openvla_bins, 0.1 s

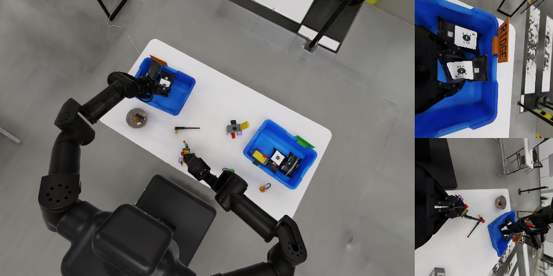R -101 93 1032, -51 -36 78, 70 -71 13, 0. L -244 -290 1187, 21 -25 95, 90 43 -9, 61. Camera 1152, 0 -17 -98

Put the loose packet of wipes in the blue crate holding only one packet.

128 128 128 128 128 128 0 128 129 130 128 128 128 48
